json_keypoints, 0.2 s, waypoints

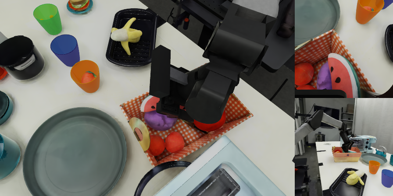R 496 107 82, 36 -48 -80, -70 -70 11, 66. Camera 698 233 556, -31 -34 -89, -75 66 1
{"arm": {"points": [453.2, 164.5, 178.3, 526.2, 137.1, 77.4, 465.5, 76.4, 86.9]}}

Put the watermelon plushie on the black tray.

{"arm": {"points": [452.4, 164.9, 178.3, 514.2, 126.3, 79.1, 475.9, 88.1, 85.1]}}
